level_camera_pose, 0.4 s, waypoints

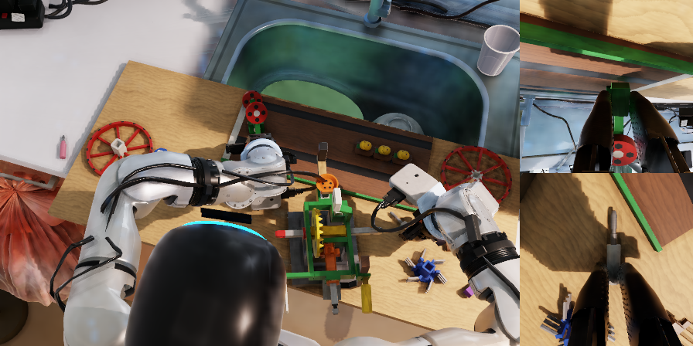R 242 828 343, -18 96 20, 77 1 64, 10. L -2 815 500, -5 68 74, -100 2 -9, 14. Camera 860, 0 88 47, 100 0 0
R560707336482596520577501564010 L500704375495568574400502491014

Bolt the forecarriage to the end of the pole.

R560707336482596520577501564000 L497689376501576565403517483000
